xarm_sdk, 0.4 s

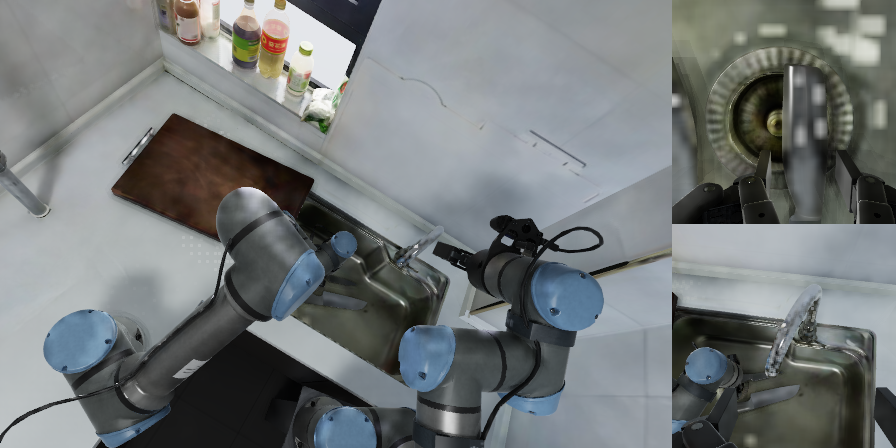R 376 -337 616, 50 1 -87, -1 -100 -1, 88. L 451 -153 17, 0 0 -100, 99 11 0, 46. Camera 4 0 1210, 48 -11 -87, 31 -91 28
right.set_servo_cartesian([375.5, -337.0, 615.7, -179.0, -29.7, -1.1])
right.set_gripper_position(850)
left.set_servo_cartesian([451.5, -153.4, 16.5, 180.0, -0.2, 96.4])
left.set_gripper_position(445)

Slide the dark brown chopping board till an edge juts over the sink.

left.set_servo_cartesian([451.9, -153.7, 98.1, 180.0, -0.2, 96.4])
